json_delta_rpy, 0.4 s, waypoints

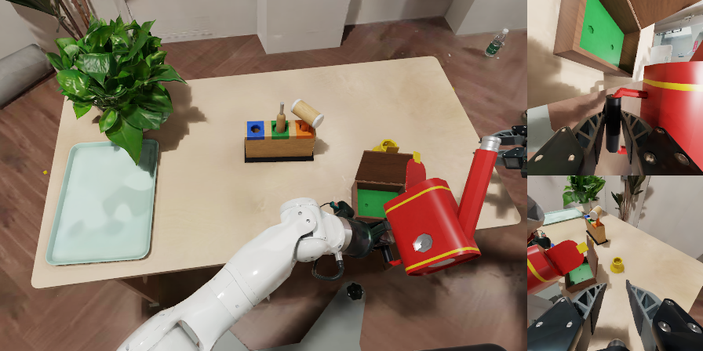R 461 -447 191, 46 62 -64, 80 -60 -1, 30. L 309 -230 55, 1 -81 -58, 7 -58 81, 19. Camera 93 63 817, 48 -4 -88, -8 -100 0

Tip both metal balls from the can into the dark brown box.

{"right": {"position": {"x": -0.3, "y": 0.2, "z": 0.0}, "grip": 0.37}, "left": {"position": {"x": -2.1, "y": 0.4, "z": 5.9}, "rotation": {"roll": -0.1, "pitch": 5.2, "yaw": 0.1}, "grip": 0.00}}
